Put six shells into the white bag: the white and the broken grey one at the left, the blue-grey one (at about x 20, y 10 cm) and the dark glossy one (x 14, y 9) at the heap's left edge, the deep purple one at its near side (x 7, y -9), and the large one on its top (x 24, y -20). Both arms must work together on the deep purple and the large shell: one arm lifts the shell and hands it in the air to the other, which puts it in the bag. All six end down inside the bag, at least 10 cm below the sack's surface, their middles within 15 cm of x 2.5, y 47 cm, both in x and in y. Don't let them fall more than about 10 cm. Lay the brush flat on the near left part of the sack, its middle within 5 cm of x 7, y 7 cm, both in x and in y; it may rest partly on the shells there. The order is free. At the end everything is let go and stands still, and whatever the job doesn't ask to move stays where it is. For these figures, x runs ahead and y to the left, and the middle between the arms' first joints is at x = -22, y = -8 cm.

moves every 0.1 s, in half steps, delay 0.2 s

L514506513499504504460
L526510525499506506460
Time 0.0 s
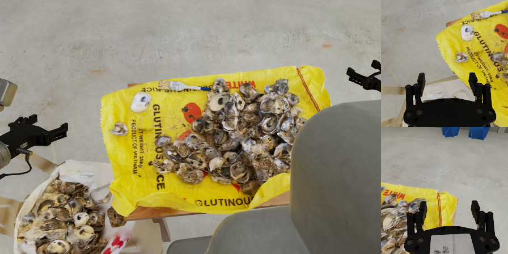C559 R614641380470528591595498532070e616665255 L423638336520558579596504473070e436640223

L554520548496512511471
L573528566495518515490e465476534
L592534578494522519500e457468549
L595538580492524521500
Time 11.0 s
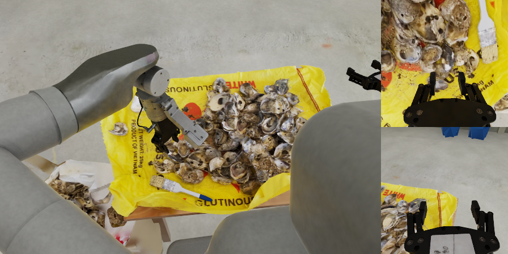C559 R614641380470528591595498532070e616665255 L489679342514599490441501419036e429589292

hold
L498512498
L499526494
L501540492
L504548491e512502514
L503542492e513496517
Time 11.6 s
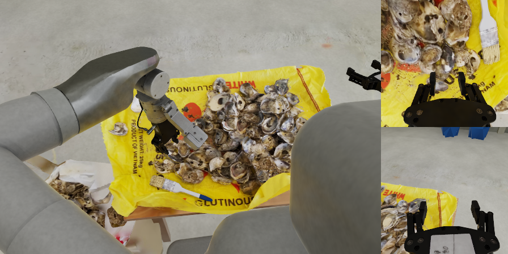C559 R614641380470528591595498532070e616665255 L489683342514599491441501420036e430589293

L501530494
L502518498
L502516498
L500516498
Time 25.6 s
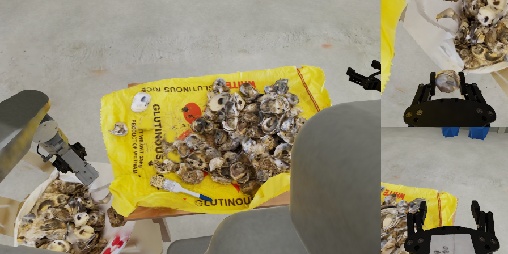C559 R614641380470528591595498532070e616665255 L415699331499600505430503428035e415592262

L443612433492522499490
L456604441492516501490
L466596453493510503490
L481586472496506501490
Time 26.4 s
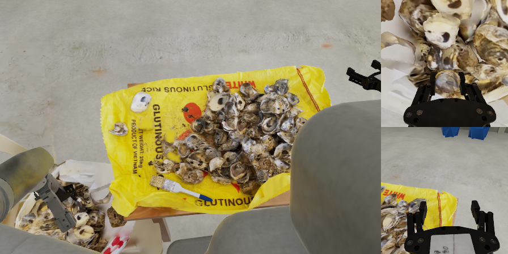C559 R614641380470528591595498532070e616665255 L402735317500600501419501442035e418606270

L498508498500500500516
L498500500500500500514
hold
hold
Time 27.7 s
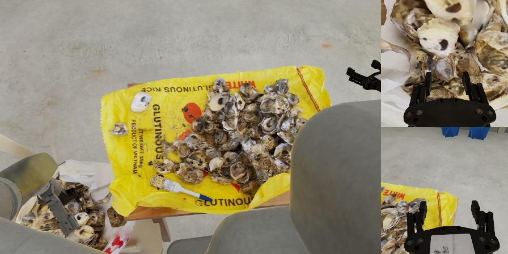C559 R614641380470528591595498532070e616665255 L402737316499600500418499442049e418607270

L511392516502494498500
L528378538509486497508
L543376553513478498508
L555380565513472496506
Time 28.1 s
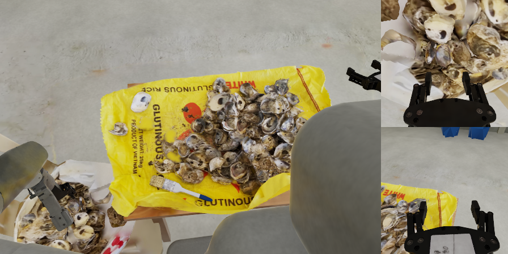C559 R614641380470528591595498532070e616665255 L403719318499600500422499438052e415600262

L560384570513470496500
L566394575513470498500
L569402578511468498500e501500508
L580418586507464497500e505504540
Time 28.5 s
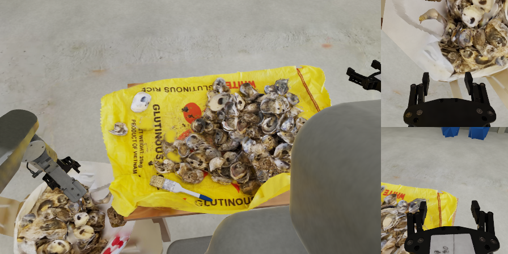C559 R614641380470528591595498532070e616665255 L414697330499600507438505422057e414596257

L591436592505462495500
L597460593501464496500
L595472594501464496500
L582486584498468498500
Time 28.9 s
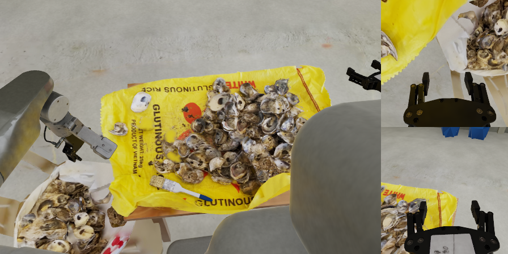C559 R614641380470528591595498532070e616665255 L431683347499600509463508407057e416596266

L570494572498472498500
L550500550498482498500
L535502533498488498500
L514502515498492500500
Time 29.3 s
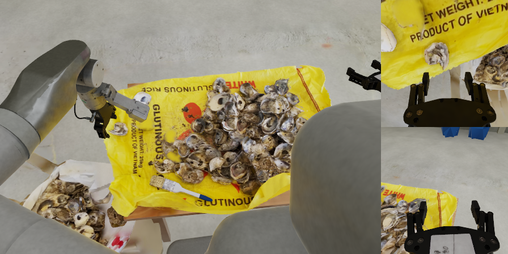C559 R614641380470528591595498532070e616665255 L445682361499600508482508402057e422596281

L505500505e506488511
Le502488502
L498498502
hold
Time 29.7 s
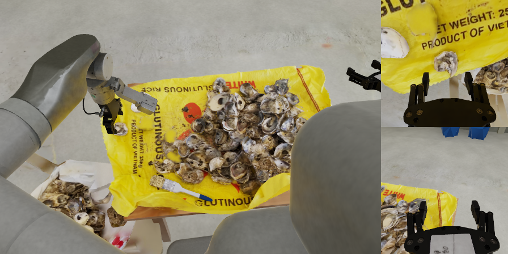C559 R614641380470528591595498532070e616665255 L447682363499600507485507401057e424596286

hold
L499516504
L499532504
L498548500
L498552500
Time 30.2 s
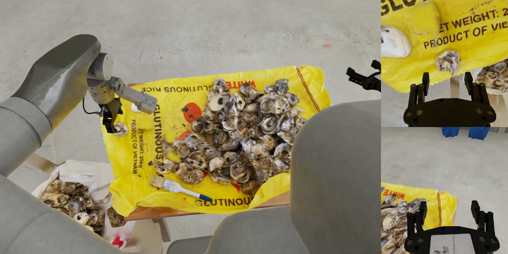C559 R614641380470528591595498532070e616665255 L447684364499600508486508401057e425596286

L498544500
L500534498e508498512
L500524500e506492509
L496516499
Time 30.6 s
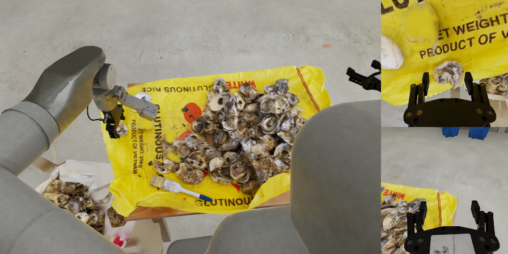C559 R614641380470528591595498532070e616665255 L447693364499600507486507401057e426599288

L498512502
L498516498
L499516494
L500514490
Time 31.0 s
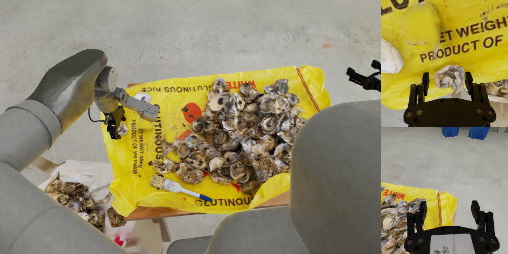C559 R614641380470528591595498532070e616665255 L447694366499600508485508401057e427598289

L500514490
L500514490
L500514490
L500514490
L500514490
L500514490
L498512487498502500460
L499510486498502500460
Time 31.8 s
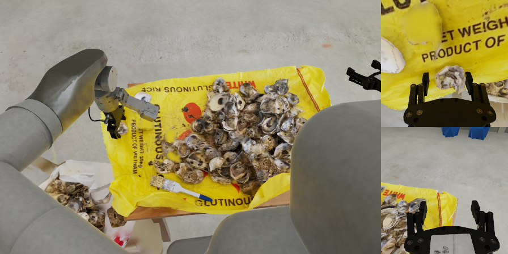C559 R614641380470528591595498532070e616665255 L447694366499600509486508401057e427598289

L497506483498500502460
L499504486498502502460
L500502488498502500460
L499500492498500500460
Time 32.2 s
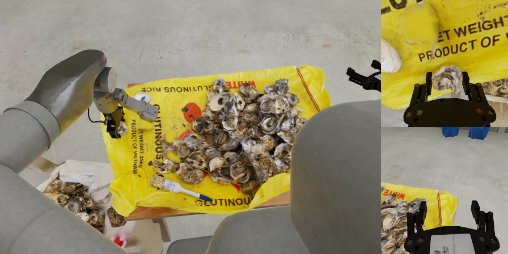C559 R614641380470528591595498532070e616665255 L447694364499600508485508401047e426598288

hold
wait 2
L500484498
L500466498
L484438487502512500490
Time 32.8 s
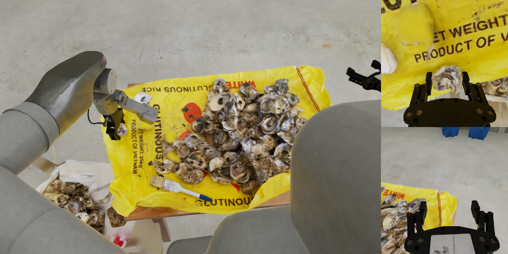C559 R614641380470528591595498532070e616665255 L447693363499600507485506401047e425597287

L469422472502522500490
L437452446504538503490
L418490424503554505490
L407520408499554504490
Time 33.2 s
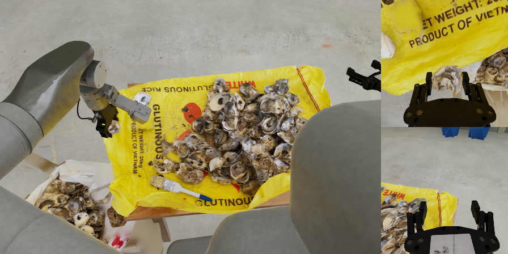C559 R614641380470528591595498532070e616665255 L441681357499600508468508406047e421593278

L408526412500550502490
L409542418498540502490
L412556423496532501490
L415574430494522501490
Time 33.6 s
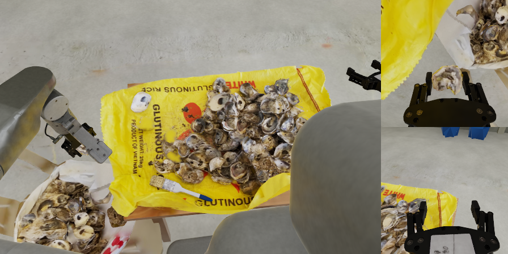C559 R614641380470528591595498532070e616665255 L422687340500600509435506424047e415594262

L416584434494516501490
L418590438492512501490
L418592438492510501490
L419592443492510501490
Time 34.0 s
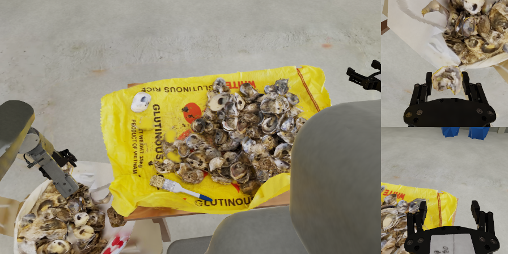C559 R614641380470528591595498532070e616665255 L406702328500600506424504435047e414596258

L421592441490512500490
L438588452491508503490
L454586463493506503490e516550537
L474580477496504501490e518554536
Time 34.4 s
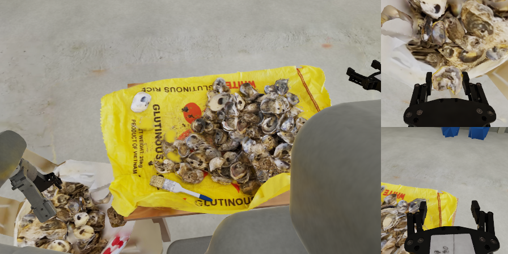C559 R614641380470528591595498532070e616665255 L391720319500600502420502441047e416602264

L488576486
L496558491
L497542493
L499522496498500500516
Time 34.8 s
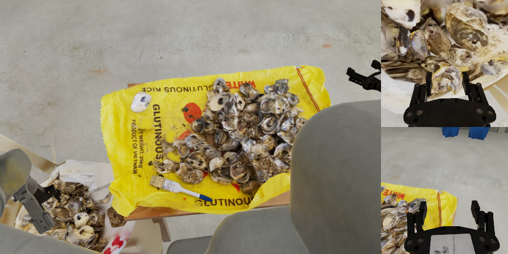C559 R614641380470528591595498532070e616665255 L388734316500600501418501442047e419610270

L500508498500500500516
L498502498500500500514
hold
hold
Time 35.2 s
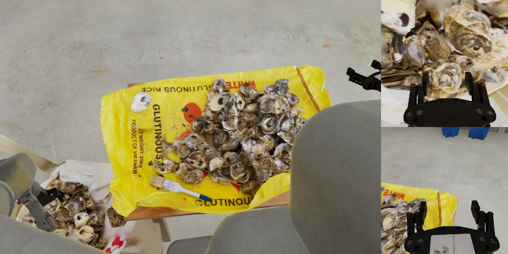C559 R614641380470528591595498532070e616665255 L388736316500600500418500442061e420613272

hold
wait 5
L500480500
L500458500
L508416510502502500508
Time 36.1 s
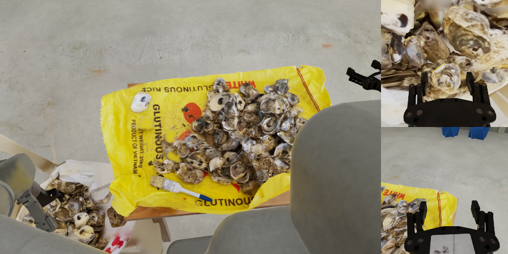C559 R614641380470528591595498532070e616665255 L388736315500600499418500442061e419611270

L519388520506506501508
L547378543512516500505
L569384557516524501500
L587392569518530501500
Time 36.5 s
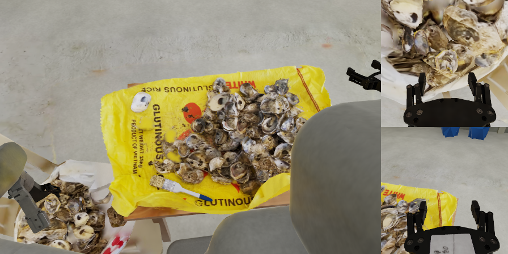C559 R614641380470528591595498532070e616665255 L391717317498600500415499447068e415602261

L589396567518532503500
L593402572518534503500
L594408576518534501500
L597420583516534503500
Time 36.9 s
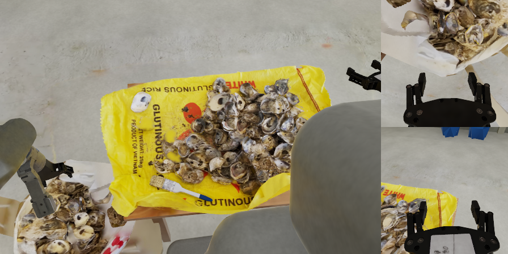C559 R614641380470528591595498532070e616665255 L408697329497599511406501467068e414596253

L596430589513534504500
L602444598510534502500
L600456601508534501500e516510582
L598470607506532503500e525514598
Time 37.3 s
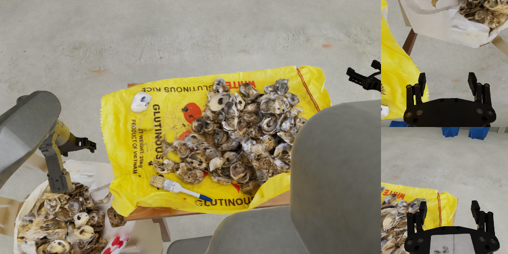C559 R614641380470528591595498532070e616665255 L427684346499598520401501490068e415595260

L596484607504530503500
L594490609504530503500
L592490608504528503500
L581492592502524502500
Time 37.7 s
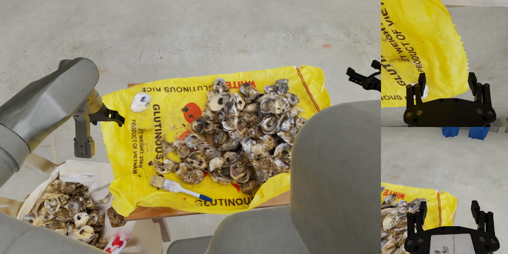C559 R614641380470528591595498532070e616665255 L446680367502597522401499513068e421597279

L571492580502520500500
L549494558502514500500e545476557
L533494541502510500500e535468541
L508492522
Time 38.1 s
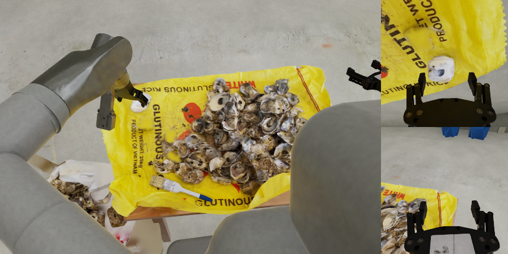C559 R614641380470528591595498532070e616665255 L460679383505597523404499527068e431596295

L500494510
L500498502
hold
hold
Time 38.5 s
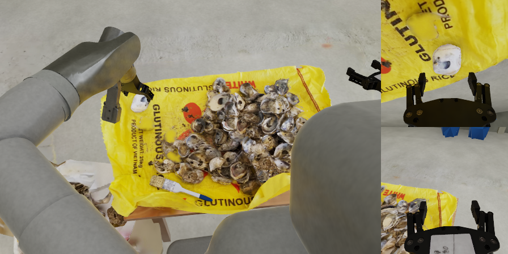C559 R614641380470528591595498532070e616665255 L462679385505597523404498529068e434594299

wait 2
L500512502
L497524504
L499540504
L501548506e517502517
L501542504e517496517
L495530503
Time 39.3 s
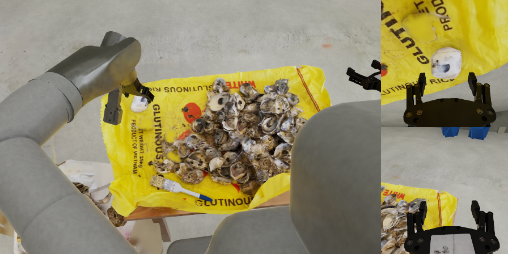C559 R614641380470528591595498532070e616665255 L462685387506597524404498529068e435595300

L499518506
L501518504
L500516502
L500514502
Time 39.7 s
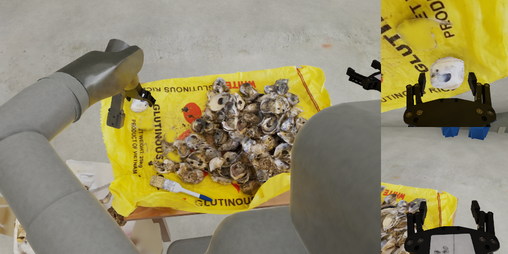C559 R614641380470528591595498532070e616665255 L462689387505597524404498529068e438595302

L500508500e507490507
L500504500e505488505
hold
hold
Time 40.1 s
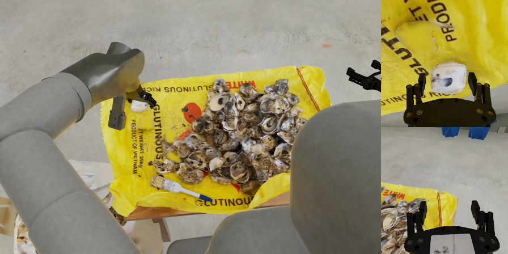C559 R614641380470528591595498532070e616665255 L462691387505597523404498529068e439595303

L502504502
L502508502
L500508500
L498510500
